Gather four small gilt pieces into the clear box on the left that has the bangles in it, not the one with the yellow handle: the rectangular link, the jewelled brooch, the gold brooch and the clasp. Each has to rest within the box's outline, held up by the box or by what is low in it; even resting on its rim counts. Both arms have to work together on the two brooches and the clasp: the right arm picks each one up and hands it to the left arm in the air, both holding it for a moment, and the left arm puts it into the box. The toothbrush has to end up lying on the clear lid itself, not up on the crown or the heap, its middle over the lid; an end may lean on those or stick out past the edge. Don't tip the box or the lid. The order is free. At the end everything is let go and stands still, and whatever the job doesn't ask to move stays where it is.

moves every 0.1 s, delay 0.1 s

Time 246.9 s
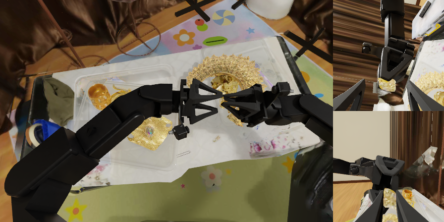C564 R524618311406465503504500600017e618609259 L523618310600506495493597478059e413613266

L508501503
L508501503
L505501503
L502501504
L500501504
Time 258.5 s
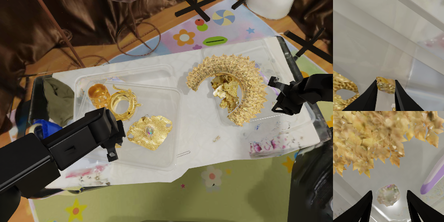C564 R589683338475595516553500585043e608601266 L440683303505599484405500469024e403594259

R501501499500500499480 L500500500500500500512
R501501499500500499486
R501500499500499500486
R501500499500499500486
R502501499
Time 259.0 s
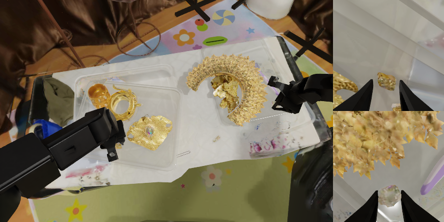C564 R589683338475595517554499584031e609601266 L440683303505599484405500469037e403594259

R504490497500499500490 L501489500502501499500
R506480495501498502490 L502479501504502497500
R496467492503496510490 L513468503505502491500
R492460491505497516490 L521459508507500485500
R484454495506498519490 L530460510507500482506
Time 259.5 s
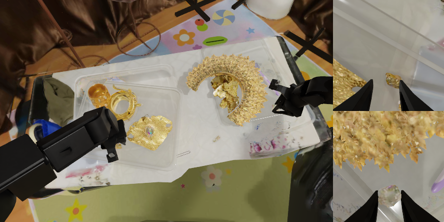C564 R587681334468593515550503586031e612600263 L445677302513598485405508471037e401593257

R478457493505498519490 L533465508505500482506
R476463492505497519490 L533468508505500482507
R477463490505497520490 L532469508504500482500
R480463492504498520490e520503484 L531472506503499482505
R481465490504498519490e519505485 L531474507503499482500
